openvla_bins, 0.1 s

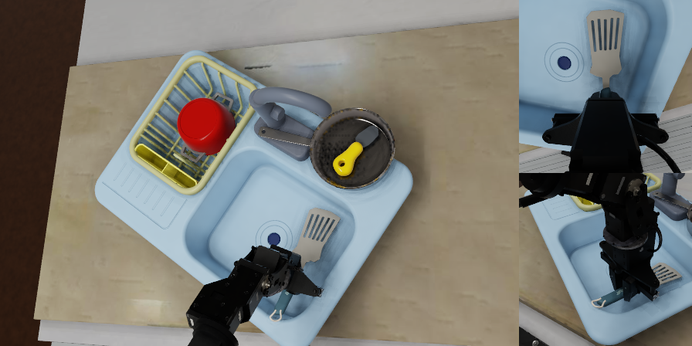R 44 145 745, 31 23 92, 88 30 -37, 15. Camera 799, -31 -25 -92

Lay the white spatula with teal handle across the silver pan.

124 126 118 136 132 129 0
